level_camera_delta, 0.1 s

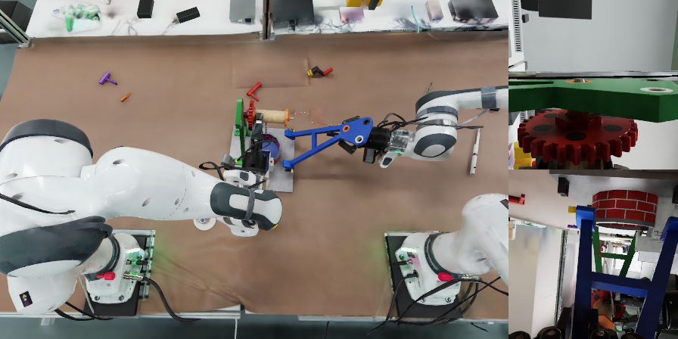R 239 763 397, -97 7 24, -23 10 -97, 16. L 0 689 404, 12 -17 98, -2 -99 -17, 36. Camera 930, -3 94 33, 100 3 0

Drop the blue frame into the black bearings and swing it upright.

R497496517506501504484 L500500500500500500464
